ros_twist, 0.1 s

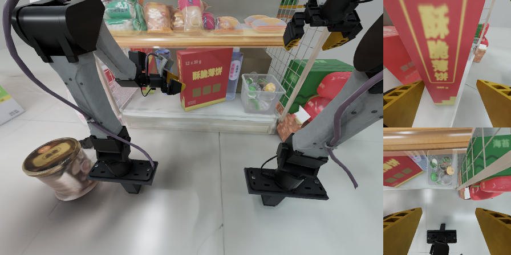R 268 -299 319, 47 -1 -88, -2 -100 1, 94. L 370 112 156, 46 -86 -23, -88 -48 3, 92. Camera -233 -7 422, 74 9 -66, 10 -100 -2

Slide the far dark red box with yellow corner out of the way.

right_twist: {linear: {x: 0.000, y: 0.000, z: 0.000}, angular: {x: 0.00, y: 0.00, z: 0.00}}
right_gripper: {position: 0.094}
left_twist: {linear: {x: 0.015, y: -0.012, z: 0.003}, angular: {x: 0.00, y: 0.00, z: 0.00}}
left_gripper: {position: 0.092}
